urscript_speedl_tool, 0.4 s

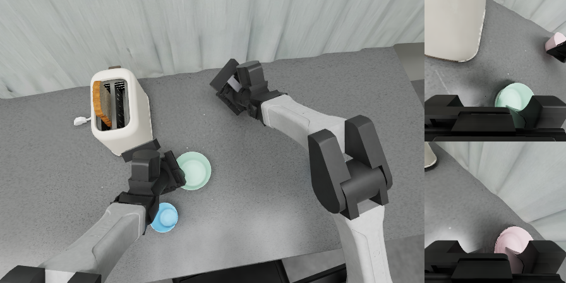R 88 699 390, -32 73 61, 65 -30 70, 50. L -111 701 124, 12 82 57, 91 -32 26, 51. Camera 732, 0 95 32, 100 0 0

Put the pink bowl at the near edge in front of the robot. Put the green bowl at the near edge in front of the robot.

speedl(in_tool([0.000, 0.000, 0.001, 0.00, 0.00, 0.00]), a=5) # right
rq_move(76) # right
speedl(in_tool([0.001, -0.001, 0.001, 0.00, 0.00, 0.00]), a=5) # left
rq_move(77) # left
